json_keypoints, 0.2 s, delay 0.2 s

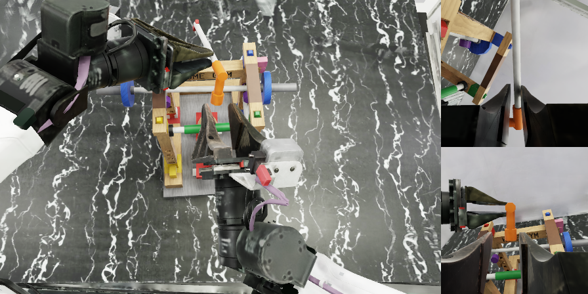R 284 -27 329, 96 12 26, 19 -94 -28, 32. L 380 8 317, 57 -67 -47, 52 -14 84, 8. Camera 61 -27 803, 34 0 -94, 4 -100 2
{"right": {"points": [169.3, -41.4, 297.1, 279.3, -3.1, 335.9, 289.2, -51.5, 321.4]}, "left": {"points": [310.9, 88.2, 373.3, 387.2, 5.7, 329.0, 372.4, 9.6, 305.2]}}

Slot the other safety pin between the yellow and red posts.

{"right": {"points": [174.1, -39.7, 298.6, 285.1, -3.3, 336.4, 293.9, -52.4, 322.0]}, "left": {"points": [310.9, 88.2, 373.3, 384.9, 6.2, 325.5, 374.5, 9.0, 308.7]}}
